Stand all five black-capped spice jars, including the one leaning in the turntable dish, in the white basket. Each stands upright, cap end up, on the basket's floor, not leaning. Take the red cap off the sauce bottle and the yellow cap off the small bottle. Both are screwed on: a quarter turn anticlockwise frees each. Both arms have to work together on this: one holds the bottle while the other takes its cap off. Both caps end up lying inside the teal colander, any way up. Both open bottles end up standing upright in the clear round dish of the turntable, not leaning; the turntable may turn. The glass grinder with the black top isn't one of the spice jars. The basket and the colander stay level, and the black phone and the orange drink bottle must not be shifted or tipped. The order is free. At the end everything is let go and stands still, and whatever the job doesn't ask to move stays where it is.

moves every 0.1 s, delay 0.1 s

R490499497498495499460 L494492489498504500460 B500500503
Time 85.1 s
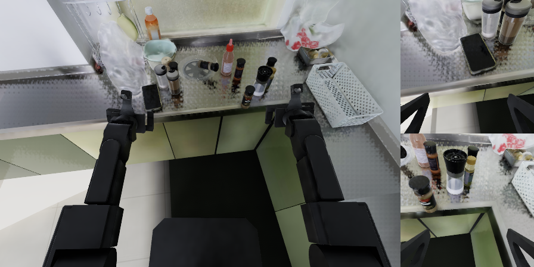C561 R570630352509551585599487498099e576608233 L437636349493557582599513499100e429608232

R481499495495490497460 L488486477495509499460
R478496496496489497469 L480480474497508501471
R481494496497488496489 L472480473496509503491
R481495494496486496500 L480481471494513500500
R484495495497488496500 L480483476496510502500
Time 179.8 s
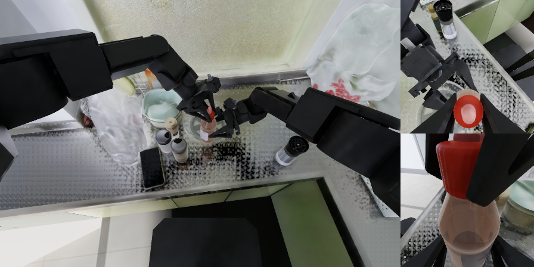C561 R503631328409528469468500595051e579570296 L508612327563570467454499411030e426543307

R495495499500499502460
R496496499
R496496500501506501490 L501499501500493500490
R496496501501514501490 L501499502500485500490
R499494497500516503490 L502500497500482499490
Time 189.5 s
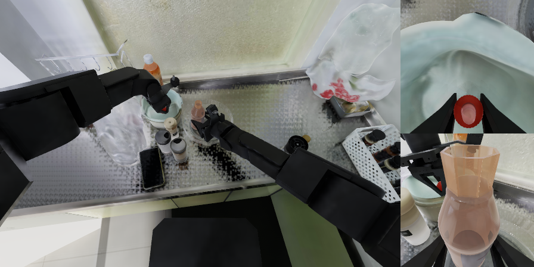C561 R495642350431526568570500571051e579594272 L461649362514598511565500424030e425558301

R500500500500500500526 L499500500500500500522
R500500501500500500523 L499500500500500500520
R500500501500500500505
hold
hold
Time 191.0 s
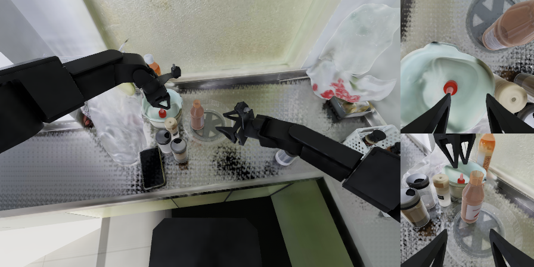C561 R517626334420540545545491589054e610579266 L469628355533594505540491409045e411551297

R534477492501485490500 L517471492504514491500
R523484495501490493500 L511475497504509494500
R523485495501490494500 L512476498504509493500
R526485490499486492500 L515476493504512491500
R526487497500490493500 L511479497503509494500
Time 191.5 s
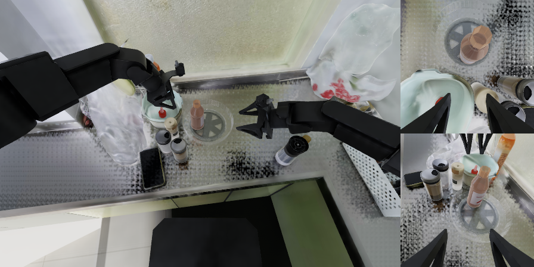C561 R530618329418552524520487597054e621564269 L477621348547588500519489402045e409550296

R531486502502491493500 L514479497504510494500
R532491494500487491500 L519479494504512491500
R529492498500492492500 L517482496503509493500
R534490503501493492500 L519485494504510493500
R535492495499488491500 L526485489504513490500
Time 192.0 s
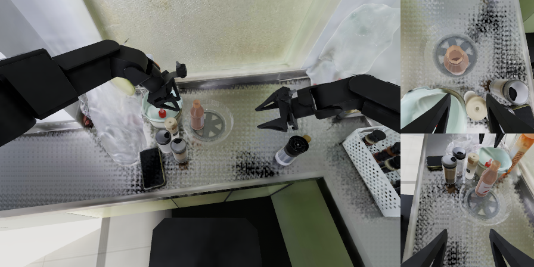C561 R542612327421561508498485599054e626553272 L481617344555583493501491400045e409549297

R529492501500492493500 L526486491503510492500
R532493503501492493500 L525488489503511492500
R535496495500488491500 L526490483502514490500
R529494499500493493500 L523492486501510492500
R531494501500492493500 L526495484501509493500
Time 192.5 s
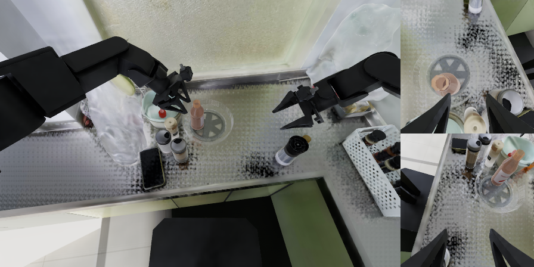C561 R555610324429570492476486596054e627545275 L489614339563576486483496402045e411550298

R535499495499487491500 L527495479502511492500
R527498498499492494500 L526494481501509493500
R528501497500491493500 L518494489501505496500
R535507493499488491500e499474509 L509493497501502498500
R527504494499491493500e499477508 L505494499
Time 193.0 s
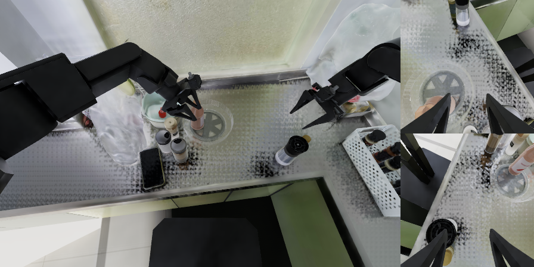C561 R571610323443579479455491589054e627537278 L497614332567571479471499404045e414554298

R529509496500491492500 L506494498
R527514495499490493500 L506494498
R526516493498491492500 L505494498
R515514498499494495500 L504495499
R508514499499497498500 L503496500
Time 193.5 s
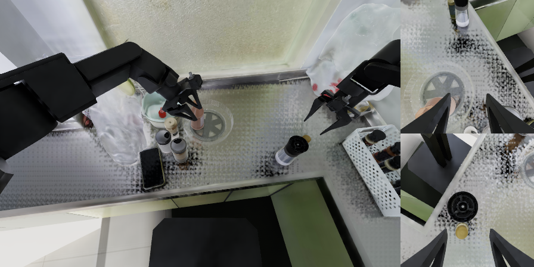C561 R584616321457585470440498580054e626530282 L497614332567571479470500405045e414554298

R504515499499498498500 L503497500
R501513499 L502497500
R500512497499498499500 L502498500
R501512496 L501498500e501493503
R500511497 Le501493504
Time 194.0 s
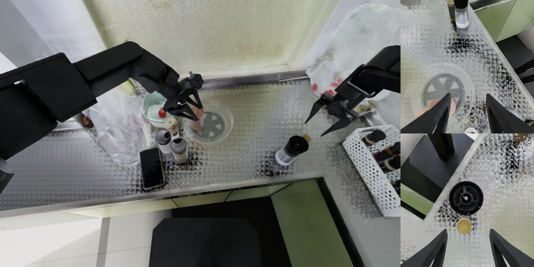C561 R587620322460587470437499578054e624531283 L498613332568570479470500405045e414554298

R500511497499498499500 L498500500
R501511497 L498497504
R499508496 L498498504
R499506497 L498499503
R498504497 L498500501
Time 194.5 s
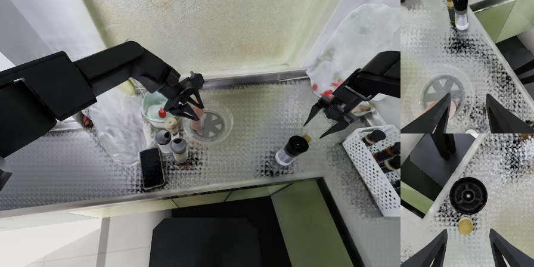C561 R587623322461587469436499577054e623532284 L499613332568570478469500405045e415553298

R498504497 L498501501
R498503497
R498503497
R498503498
R499502499
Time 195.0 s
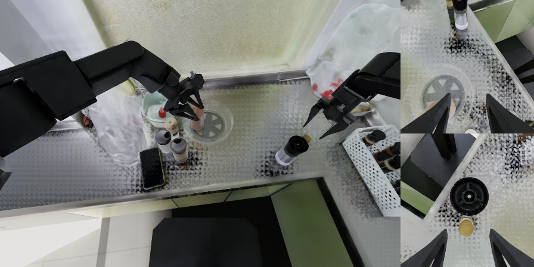C561 R587624322461587468436500577054e623533284 L499613331567570478469500405045e415552299

hold
hold
hold
R501513499
R502527498
R502535496
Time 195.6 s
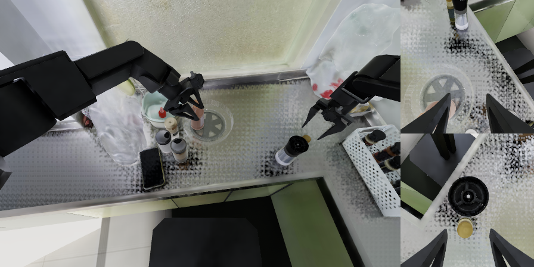C561 R587627322461587469436499576054e622534285 L499613331568570478469500405045e415552299

R502534498
R503522501
R503514501
R503505501500500499460
R501501500500500500460
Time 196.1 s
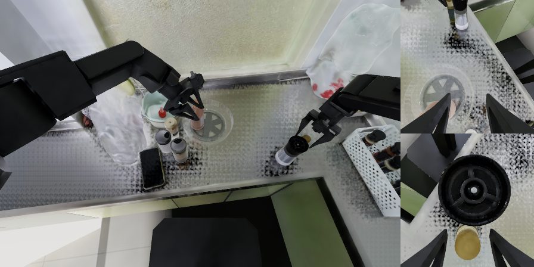C561 R588639321462587468436500577048e618542287 L499613331568570478469500405045e415552299

R499499500500500500460
R499499500500500500473
R498499500500500501474
R499499500500500501474
hold
R500490503
R502481506
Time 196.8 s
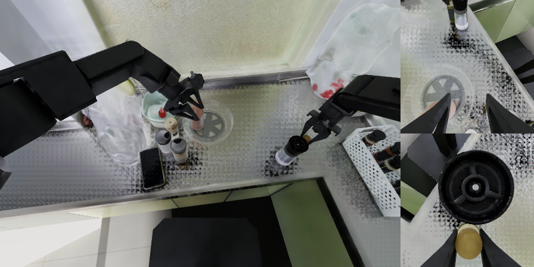C561 R588639321462587468436500576028e618541287 L499613331568570478469500405045e415552299

R502460506
R499440506
R502455503
R502481501
R499498497
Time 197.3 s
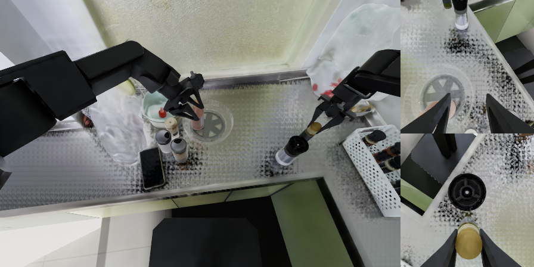C561 R588623323463587468435500576028e622532285 L499613331568570478469500405045e415552299

R499498497
R499498498
R499498498
R499499499
hold
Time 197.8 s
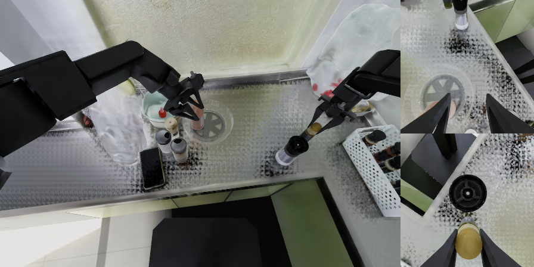C561 R588623323462587468435500576028e623532285 L499613331568570478469500405045e415552299

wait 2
R493497513500503500490
R485495526500507500490
R487496528501506499490
R475495522502509500490
R471495514502515499490
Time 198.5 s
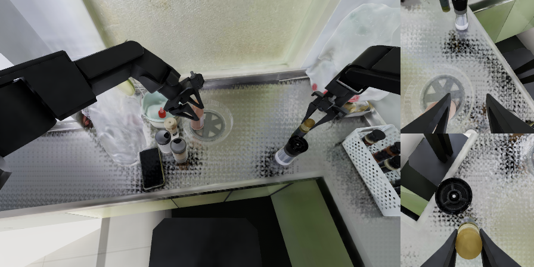C561 R583623328460586469441502581028e619534288 L499613331568570478469500405045e415552299

R472495511502511501490
R466499502500510503490
R461498500501513502490
R465497499502510503490
R465497496501510503490e501520490
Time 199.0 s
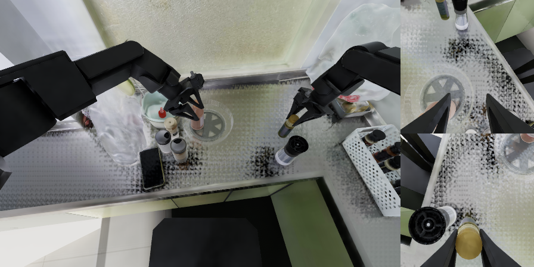C561 R570622330455587481463501593028e620543285 L499613331568570478469500405045e415552299

R465498495501514501490e503515490
R477500495502510499490
R476503489500510501490
R471503489500513500490
R476502487500509500490
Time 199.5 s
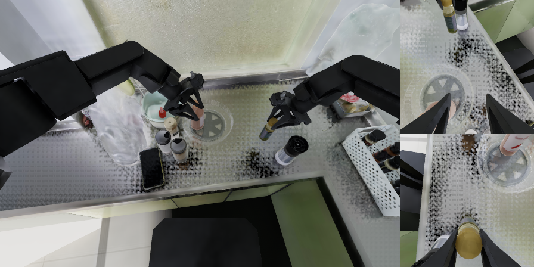C561 R553622327450586493486500599028e620552280 L499613331568570478469500405045e415552299

R477504485500509500490
R474505488500514498490
R476504484500509500490
R471504484500508501490
R468506489500513500490
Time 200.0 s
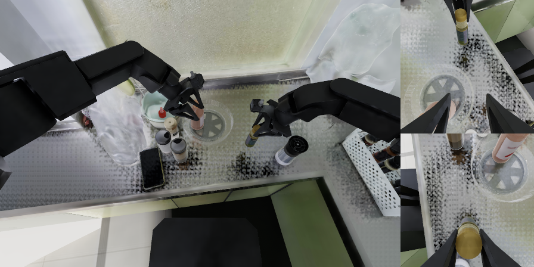C561 R541624322451587504508500600028e620558276 L499613331568570478469500405045e415552299

R469504487500509502490
R462505486500508503490
R466507493501511502490
R469509491501509502490
R479512493500504501490
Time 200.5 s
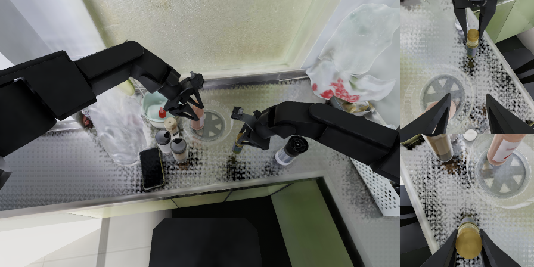C561 R529630318453587514530500595027e616567272 L499613331568570478469500405045e415552299

R489512499
R497513503501501500490
R499515503
R499514501
R498512502500502499490
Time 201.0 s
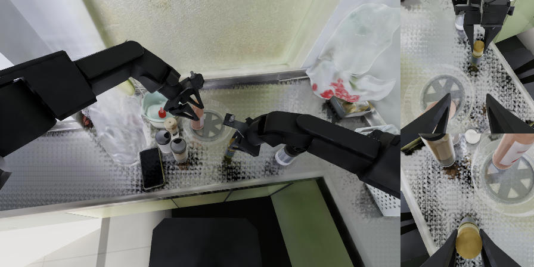C561 R524634316452586516532500595027e613572271 L499613331568570478469500405045e415552299

R497511501
R497512499
R498512500
R499510500
R500507500
